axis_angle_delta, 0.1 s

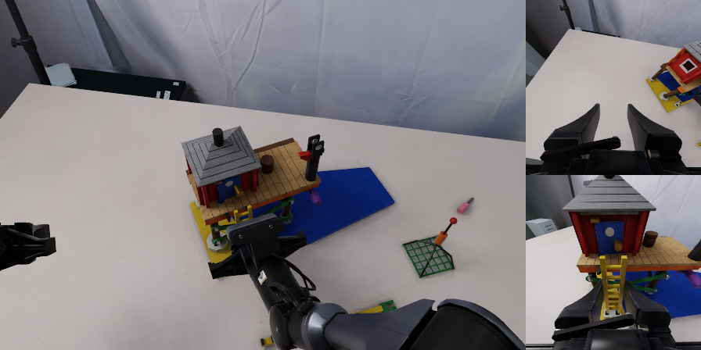R 333 33 112, 79 48 -39, 51 -86 -1, 29. L 217 334 217, 69 5 -73, 14 -99 6, 45. Camera -16 -55 734, 60 10 -79, 16 -99 0

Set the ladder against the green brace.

right position: -0.1 0.3 0.2; rotation: 0.06 -0.53 0.85 0.6; gripper: 0.0
left position: -0.5 1.2 -0.3; rotation: 0.95 -0.12 0.28 3.6; gripper: 4.6
